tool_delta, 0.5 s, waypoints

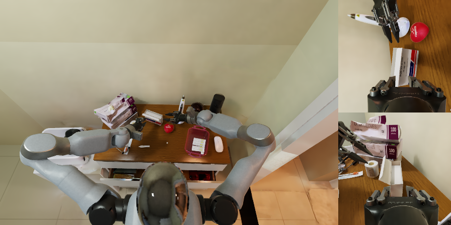R -13 1073 690, -81 47 34, 39 0 92, 37. L -140 1044 642, 35 60 72, -14 79 -60, 30. Camera 1179, 1 83 56, 100 -1 0

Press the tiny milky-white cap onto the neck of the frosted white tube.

R504497500500501500499 L521479488480503494492
